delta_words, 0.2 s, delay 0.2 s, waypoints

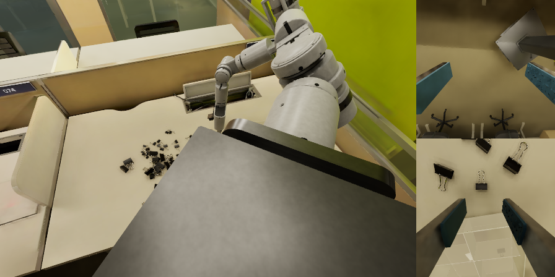R 44 765 636, -1 100 0, 11 0 99, 46. L -557 461 -241, 5 100 3, 93 -6 36, 94. Base. Head -63 52. Camera 861, -1 80 61, 100 2 0

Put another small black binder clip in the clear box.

R left 5 down 10 tipaway 0 close 6 L right 1 tipaway 0 B500500499 E501500
